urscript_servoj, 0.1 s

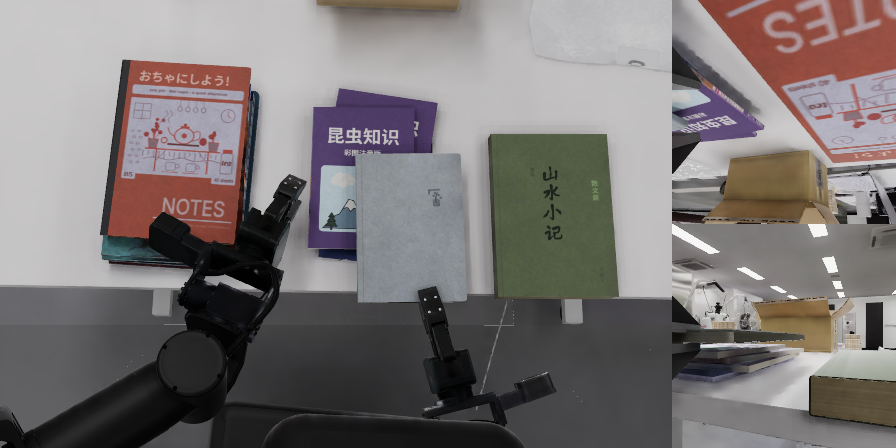R joints 15 -20 49 -78 -112 -26 45, 291 -83 45, 94 33 -1, -1 0 -100, 8. L joints 1 36 -50 -106 118 -32 13, 412 116 83, 82 -29 -50, 47 -16 87, 33. Camera 138 31 1152, 22 2 -98, 9 -100 0
servoj([0.2539, -0.3486, 0.8626, -1.3578, -1.9598, -0.4564, 0.7778]) # right
rq_move(237) # right
servoj([0.0109, 0.6305, -0.8810, -1.8414, 2.0634, -0.5614, 0.2189]) # left
rq_move(176) # left

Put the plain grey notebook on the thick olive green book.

servoj([0.2863, -0.4445, 0.8238, -1.4336, -1.9957, -0.4214, 0.7838]) # right
rq_move(255) # right
rq_move(175) # left
